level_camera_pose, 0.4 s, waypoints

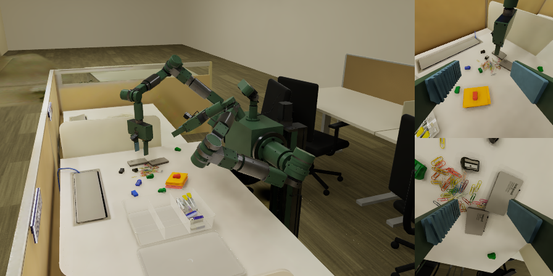R -334 703 1741, 0 100 1, -71 -1 70, 70. L -130 544 1585, -79 56 26, 32 0 95, 74. Base. Head -18 46. Camera 791, 0 34 94, 100 0 0
R416676685500600501429499570070 L467636646421556526532500595074 B500500500 E500500

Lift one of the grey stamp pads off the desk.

R407679695499600501455499589076 L467636646421556526532500595073 E500499
